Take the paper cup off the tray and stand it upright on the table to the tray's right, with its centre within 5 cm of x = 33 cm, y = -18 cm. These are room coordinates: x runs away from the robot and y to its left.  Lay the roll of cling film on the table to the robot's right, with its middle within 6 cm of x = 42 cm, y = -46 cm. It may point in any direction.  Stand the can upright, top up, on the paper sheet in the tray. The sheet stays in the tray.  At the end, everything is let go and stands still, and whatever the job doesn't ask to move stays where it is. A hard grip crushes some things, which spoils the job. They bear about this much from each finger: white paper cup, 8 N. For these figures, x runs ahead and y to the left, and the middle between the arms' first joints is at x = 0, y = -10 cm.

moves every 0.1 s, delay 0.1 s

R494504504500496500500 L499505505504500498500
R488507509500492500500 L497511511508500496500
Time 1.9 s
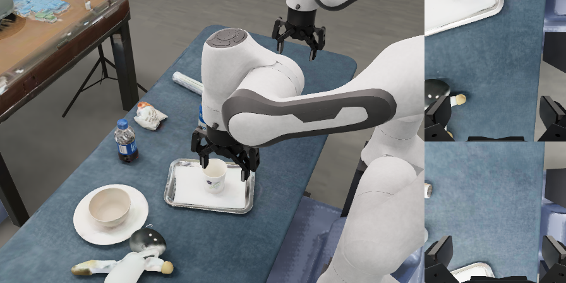C544 R563683529500600498590499457085e669597480 L510684416502600497590497457085e615597367

R478515516500486500500 L495520520515500493500
R470521523500482499500 L493529528519501491500
R472521522500484498500 L494528525517501492500
R469524525500484497500 L494533527516501492500
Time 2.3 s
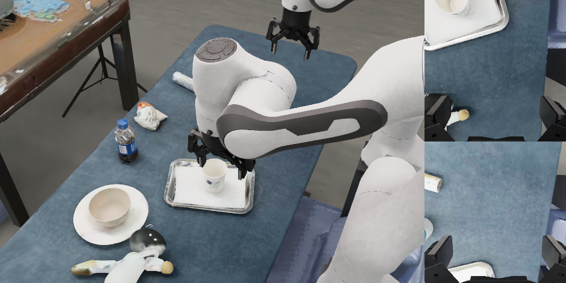C544 R558685531497600499594502467085e666596483 L508687421507599509591497458085e611596367

R466525527500483497500 L495534530515501493500
R462526530500482497500 L494536534516501493500
R470522525500486497500 L496530527512501494500
R469523526500486497500 L495531527513501494500
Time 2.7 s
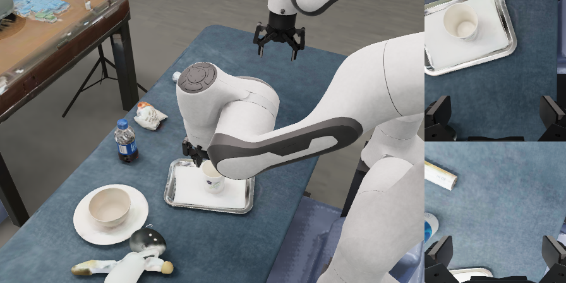C544 R549691537497600499598502482085e654591489 L506695428514596523591497458085e601593368

R467524527500485497500 L494532528514501494500
R463525530501483498500 L492535532516501494500
R469522525501486498500 L493529525512501495500
R468524526501486497500 L491531526511501495500
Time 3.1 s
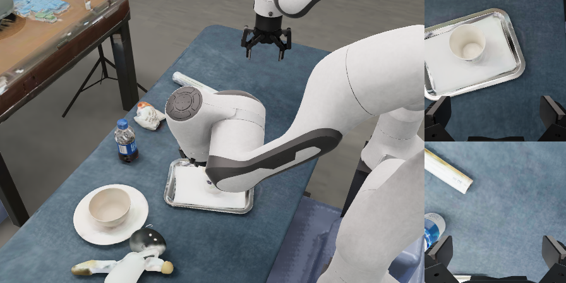C544 R541696543498600498600502495085e642590495 L505703436519591536591498458085e591591371

R466525527501485497500 L490531528512501495500
R462527529501483498500 L487533533515501495500
R469523525500486498500 L488529526511501496500
R468525526500486498500 L489531524511501496500
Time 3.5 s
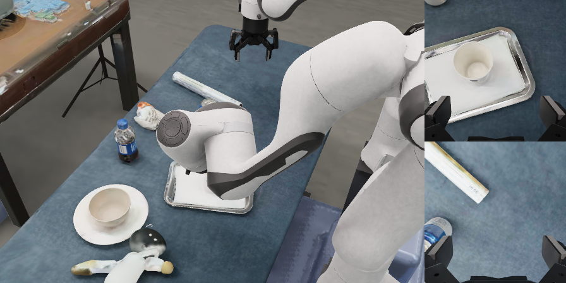C544 R533701550498600499600502509085e631590500 L505711444525584548590498457085e580590377

R466526526499485498500 L489531524512501495500
R461527528499483499500 L491531527514501495500
R467524522499487499500 L493526521511501495500
R465526523499487499500 L495525519511501495500
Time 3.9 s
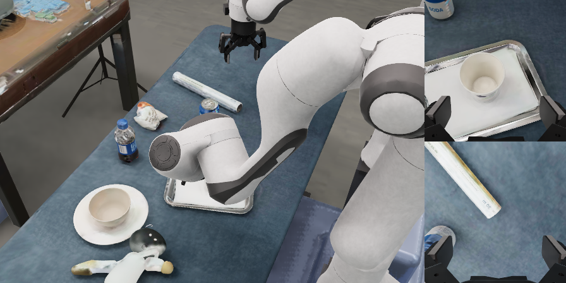C544 R525707556499600500597501524085e619592504 L503719450528577557590498457085e569591385

R464527524499486499500 L497522519513501495500
R460528527499484500500 L498521520515501494500
R467524524499487500500 L498518515512501495500
R467527525498487500500 L497517511510501496500
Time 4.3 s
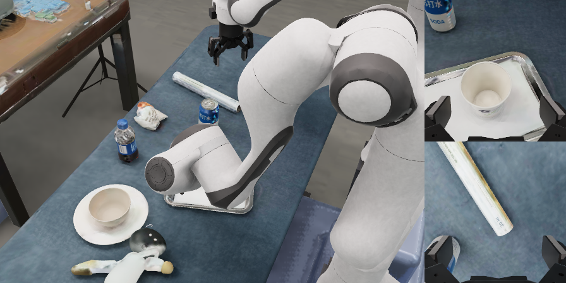C544 R516712561500600501593500537085e609596509 L503724455532568565590498457085e561593392

R466530526498486500500 L497514510510501497500
R462533528498484500500 L498512509511500497500
R468528523499488500500 L498509507509500497500
R470535520499487500500 L497507504507500498500
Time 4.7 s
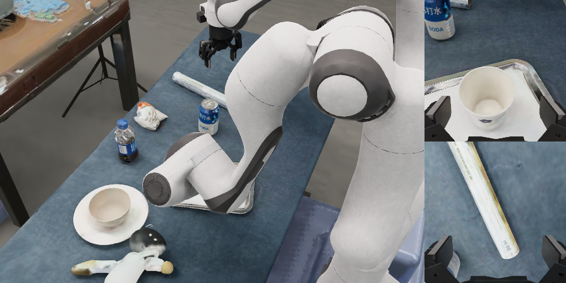C544 R508718568500600501587500549085e600601513 L504728458535562570590498456085e555596397

R473540517498485500500 L496504502505500499500
R475542516498484500500 L496502502504500500500
R480534513498488500500 L496501502503500500500
R485533511498488501500 L497500502503500500500
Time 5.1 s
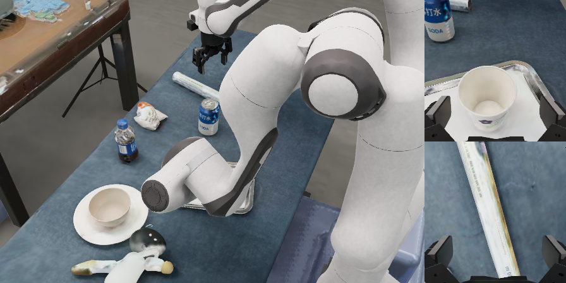C544 R502726572500600501579499561085e592607517 L504729458536560572590498456085e553597399

R488529508498488501500 L498501501
R490527505498489501500 L499502500
R492525504498490501500
R493522504499492501500
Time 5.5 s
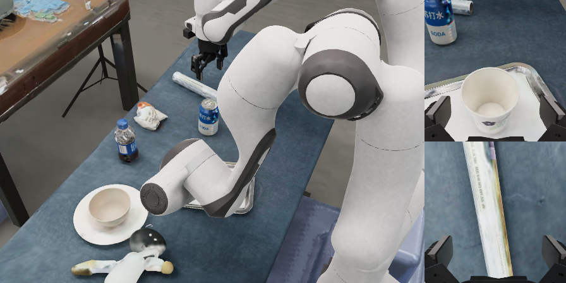C544 R500733573500600501572499569085e588611520 L503729459536558573590499456085e552597399

R494520503499493501500
R495518503499493501500
R495517503499493501500
R496517504499493500500
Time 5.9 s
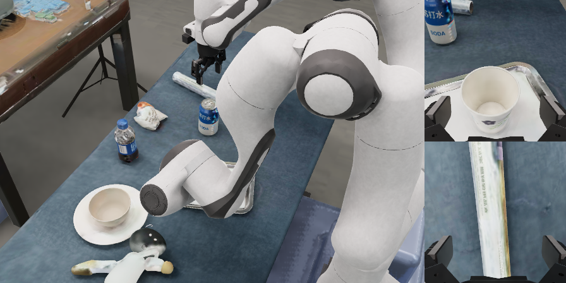C544 R500737573500600500567500574085e586613521 L503730459536558573590499456085e551598400

R496517504499493500500
R496514504499495500500
R496512504499497500500
R496509504
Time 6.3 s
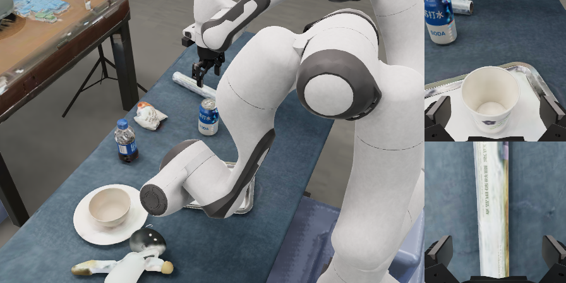C544 R500740573500600500563500577085e585614522 L503730459536558573590499456085e551598400

R496508504
R497508504
R497508504
R498507503
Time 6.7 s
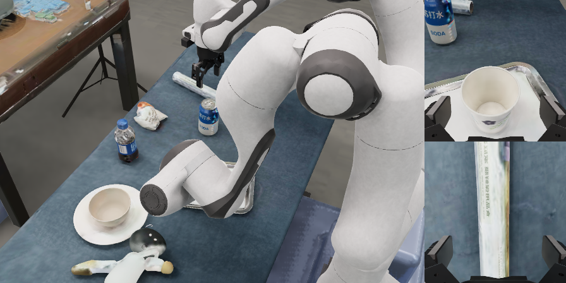C544 R499740574500600500563500578085e585614522 L503730459536558573590499456085e551598400

R498506503
R499503501
hold
hold
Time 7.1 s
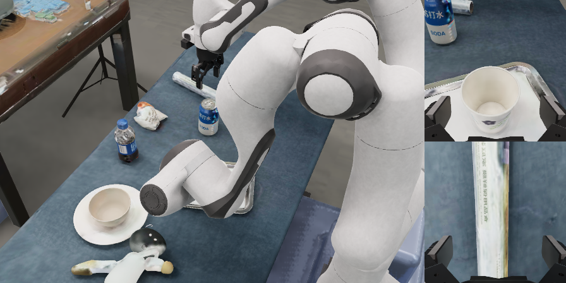C544 R499742574500600499563501578085e584616523 L503730459536558573590499456085e551598400

R500498499
R501498500
R501498500
R501499500
R501499500
R502499500
R502499500
R502499500
R502499500
R502499500
R502499500
R502499500
R501499500
R501499500
R498505499 L500507501
R495512499 L499515501
R495521499 L498527505
R494528499 L498536507
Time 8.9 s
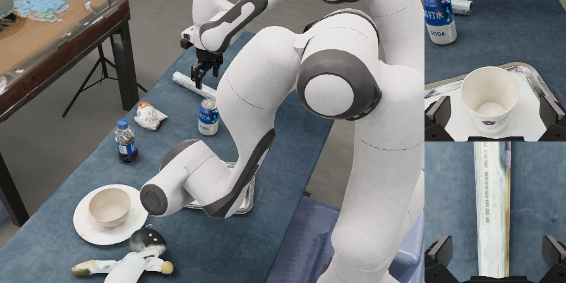C544 R498742574500600499562501578085e584616524 L503730459536558573590499456085e551598400

R494531498 L497539509
R494528498 L498538513
R494522499500499500500 L497533515
R493516499 L497527516
